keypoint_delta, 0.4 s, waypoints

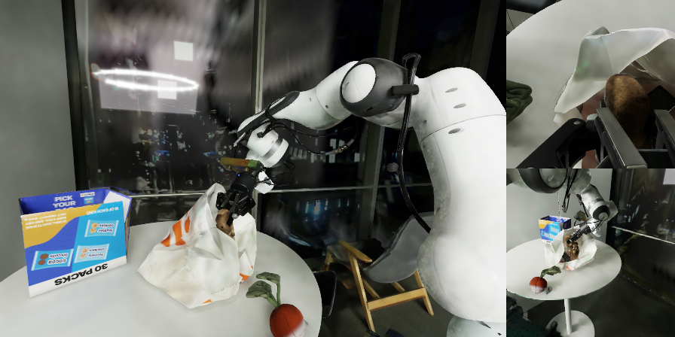R -73 272 705, -36 66 -66, -86 2 50, 33. Camera 452, 1 15 99, 100 -5 0

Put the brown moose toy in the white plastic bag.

R489521447479559597534547556
